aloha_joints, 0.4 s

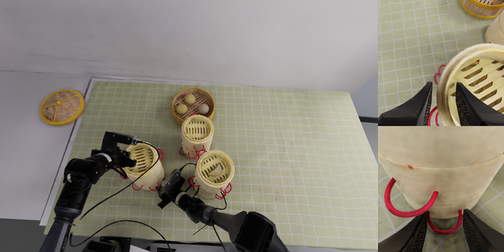R joints 61 119 -56 17 -24 -12, 252 136 28, 47 67 -57, 82 -57 0, 41. L joints -7 69 -66 -3 59 6, 308 256 242, 52 -10 -85, -19 -98 0, 28. Camera 76 19 926, 46 2 -89, 7 -100 1
[-0.124, 1.202, -1.156, -0.058, 1.023, 0.106, 0.28, 1.072, 2.080, -0.974, 0.304, -0.419, -0.210, 0.42]

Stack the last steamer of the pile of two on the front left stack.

[-0.121, 1.203, -1.156, -0.065, 1.024, 0.120, 0.29, 1.072, 2.080, -0.974, 0.304, -0.419, -0.210, 0.00]
